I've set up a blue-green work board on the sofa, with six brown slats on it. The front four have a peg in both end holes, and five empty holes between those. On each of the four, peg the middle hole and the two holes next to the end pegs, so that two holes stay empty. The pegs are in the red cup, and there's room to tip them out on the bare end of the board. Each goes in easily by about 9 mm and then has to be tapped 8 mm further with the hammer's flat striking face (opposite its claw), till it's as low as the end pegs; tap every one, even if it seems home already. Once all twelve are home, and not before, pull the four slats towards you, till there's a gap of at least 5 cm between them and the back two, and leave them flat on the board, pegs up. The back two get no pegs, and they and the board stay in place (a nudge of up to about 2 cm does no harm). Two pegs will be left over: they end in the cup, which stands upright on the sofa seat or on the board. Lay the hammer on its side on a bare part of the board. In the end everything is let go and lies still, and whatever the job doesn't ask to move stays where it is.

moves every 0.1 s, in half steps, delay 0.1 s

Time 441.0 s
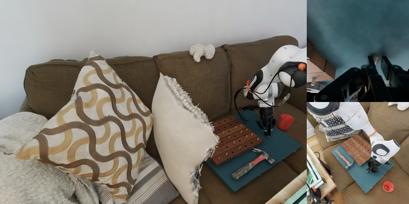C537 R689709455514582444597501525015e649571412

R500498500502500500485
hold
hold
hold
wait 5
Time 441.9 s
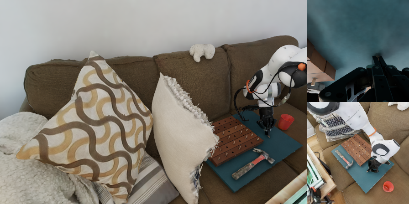C537 R688709455515582444597500526004e648571411

hold
hold
hold
hold
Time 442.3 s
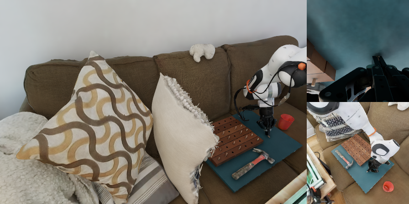C537 R688709455514582445597500525004e648570411

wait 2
R502476498
R499454496500498502496
R493444495504490511496
R486436492508482521496
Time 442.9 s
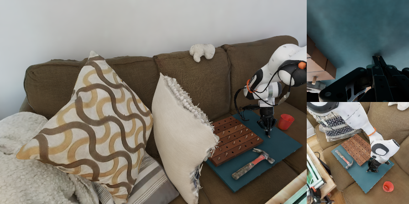C537 R688707455514583446596502527004e647567411

R481438487511476528496
R474442480514472534496
R471446475515470538496
R469446473516470540496
